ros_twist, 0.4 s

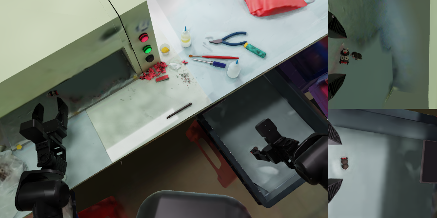R 301 -276 -158, 24 19 -95, 64 -77 1, 56. L 421 474 58, 91 30 -29, 32 -95 0, 61. Camera 147 -4 878, 29 10 -95, 1 -100 -10

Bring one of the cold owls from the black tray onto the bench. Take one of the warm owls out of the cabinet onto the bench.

right_twist: {linear: {x: 0.000, y: -0.020, z: -0.147}, angular: {x: -0.06, y: 0.08, z: 0.03}}
right_gripper: {position: 0.061}
left_twist: {linear: {x: 0.000, y: -0.001, z: -0.001}, angular: {x: 0.00, y: 0.00, z: 0.00}}
left_gripper: {position: 0.061}
